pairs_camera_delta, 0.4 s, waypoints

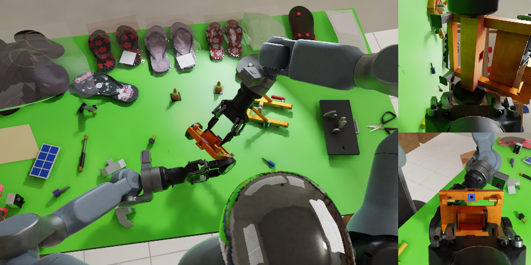R 43 17 1153, -53 73 44, -65 -68 33, 54. L 77 100 1169, 98 -17 8, -1 -44 -90, 60. Camera 1206, 0 -44 -90

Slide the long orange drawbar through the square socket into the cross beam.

R: position x=+0 y=+1 z=+0 rotation rx=+0.0 ry=+0.0 rz=-0.1 grip=-41 | L: position x=-4 y=+1 z=+0 grip=+14
